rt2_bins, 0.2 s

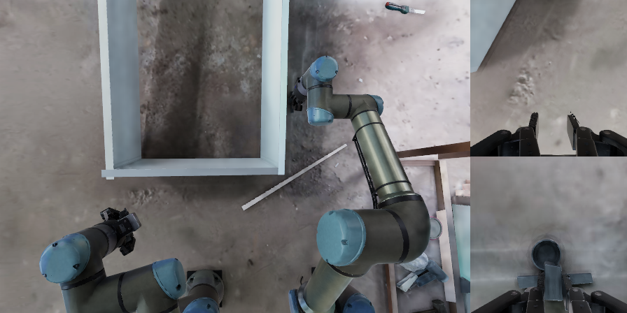R 758 -119 13, 1 0 -100, -100 9 -1, 22. L 291 470 220, -1 0 -100, -86 -50 0, 37. Camera 444 188 993, 8 -6 -100, 0 -100 6

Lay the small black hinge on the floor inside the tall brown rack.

0 127 128 134 128 128 128 255 128 128 128 128 128 128 149
